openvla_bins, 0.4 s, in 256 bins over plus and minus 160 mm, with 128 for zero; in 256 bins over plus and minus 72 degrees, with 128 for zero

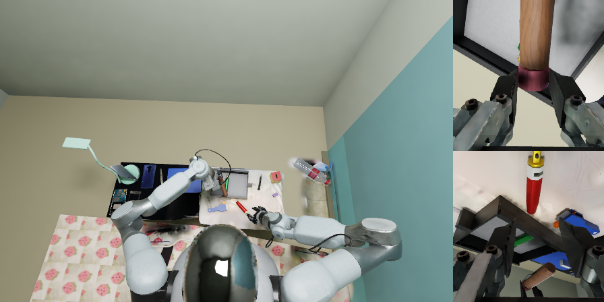R 128 328 1244, -36 3 93, -72 63 -30, 39. L -37 155 1321, 31 23 92, -89 40 19, 26. Camera 1376, -1 -43 -90

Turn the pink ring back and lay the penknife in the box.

132 145 146 120 137 130 110 118 119 160 117 118 172 0
